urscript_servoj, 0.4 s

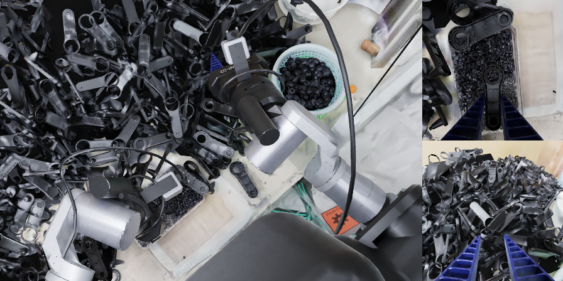R joints -2 -18 6 -120 15 58 -53, 466 -321 156, 85 -26 -45, -29 -96 0, 39. L joints -49 28 -53 -92 56 77 125, 321 -5 36, -4 -32 -95, -99 11 0, 26. Camera 136 -3 1121, 20 -17 -96, -65 -76 0
servoj([-0.0349, -0.3154, 0.1115, -2.1013, 0.2584, 1.0054, -0.9320]) # right
rq_move(158) # right
servoj([-0.8540, 0.4928, -0.9318, -1.5986, 0.9753, 1.3394, 2.1740]) # left
rq_move(190) # left

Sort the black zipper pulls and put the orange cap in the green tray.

servoj([0.0128, -0.4082, 0.0565, -2.1205, 0.1938, 1.0282, -0.9166]) # right
rq_move(172) # right
servoj([-0.8682, 0.5330, -0.9012, -1.6786, 1.0081, 1.3969, 2.1426]) # left
rq_move(144) # left
